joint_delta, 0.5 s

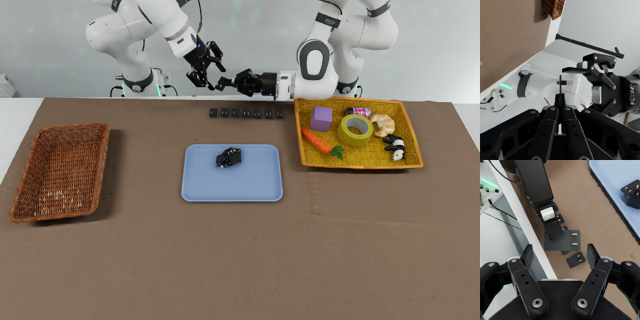R joints 34 -48 14 -164 44 135 -37, 212 -87 178, 1 52 -85, 84 -47 -28, 75. L joints -20 -14 -31 -158 -121 108 42, 217 -55 171, -15 -98 -8, 27 -12 96, 2. Camera 1033 -45 868, -58 3 -81, 2 100 2

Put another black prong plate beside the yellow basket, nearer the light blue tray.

R505522517496519539495500 L500500500500500500504498
